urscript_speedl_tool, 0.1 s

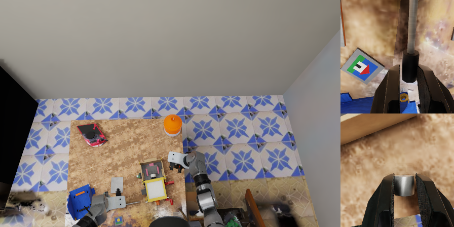R 43 1120 275, -48 87 7, 17 2 99, 19. L -256 1119 82, -4 100 -2, 20 -2 -98, 14. Camera 1146, 1 90 44, 100 -2 0

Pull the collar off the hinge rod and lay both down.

speedl(in_tool([-0.010, -0.001, 0.014, 0.00, 0.00, 0.00]), a=5) # right
rq_move(255) # right
speedl(in_tool([0.001, 0.003, 0.002, 0.00, 0.00, 0.00]), a=5) # left
rq_move(255) # left
